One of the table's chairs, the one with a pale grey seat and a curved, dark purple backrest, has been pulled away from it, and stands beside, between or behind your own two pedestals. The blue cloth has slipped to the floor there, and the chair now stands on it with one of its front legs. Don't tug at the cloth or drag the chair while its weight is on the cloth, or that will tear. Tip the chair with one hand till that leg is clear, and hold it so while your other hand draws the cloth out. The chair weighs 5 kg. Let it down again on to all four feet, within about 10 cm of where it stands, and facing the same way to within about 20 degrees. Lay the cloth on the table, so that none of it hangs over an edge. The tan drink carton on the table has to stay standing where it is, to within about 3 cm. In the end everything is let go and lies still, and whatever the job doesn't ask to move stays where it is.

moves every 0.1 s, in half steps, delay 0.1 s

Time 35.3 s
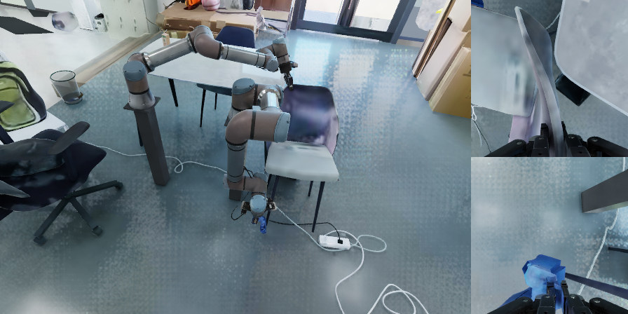C545 R542822460511592538527461588009 L598722634537586464494541591014

R504360534
R505360536500498500490
R505356538
R504342542502498500490
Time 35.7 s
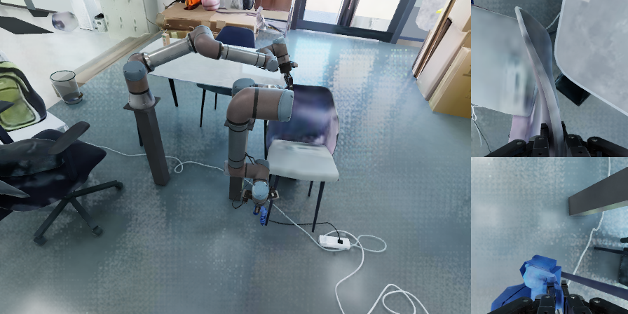C545 R543802465511592538527461588009 L598722634537586464494541591014

R505330548504500499490
R503322550
R501362538
R501360538504500501490
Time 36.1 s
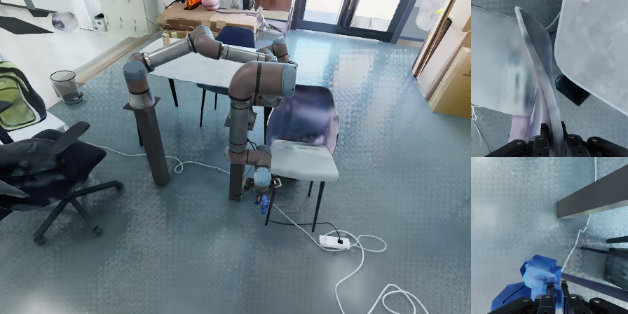C545 R543781471511591539527459587009 L598722634537586464494541591014

R500374533506502501490
R499376529506502501490
R498406523
R499436514
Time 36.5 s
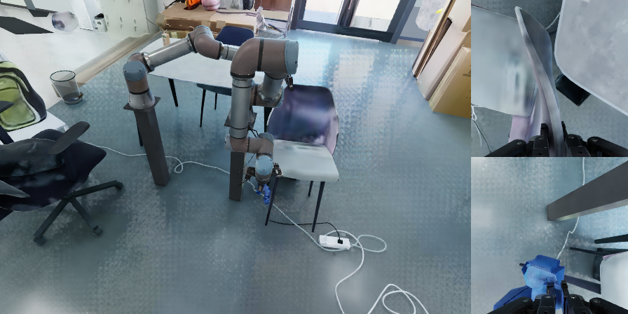C545 R543767474512590541527457586009 L598722634537586464494541591014

R498464509
R499482504
R498490500
R498494500
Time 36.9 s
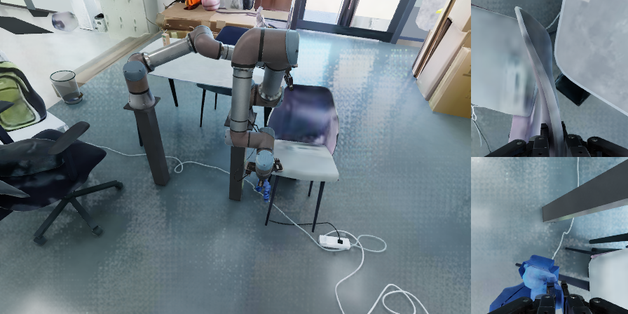C545 R543763476512590542527457586009 L598722634537586464494541591014

hold
hold
hold
hold
